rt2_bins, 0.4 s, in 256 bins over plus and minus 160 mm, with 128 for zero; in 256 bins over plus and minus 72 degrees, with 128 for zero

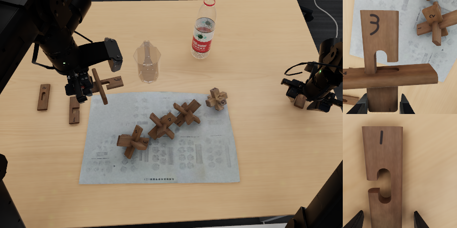R 383 -434 13, 11 -7 -99, -51 -86 0, 45. L 343 164 193, 2 -12 -99, -96 -28 2, 28. Camera -1 4 704, 46 -5 -88, -5 -100 3

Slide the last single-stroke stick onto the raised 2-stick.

0 128 128 128 128 128 128 251 128 128 128 128 128 128 255
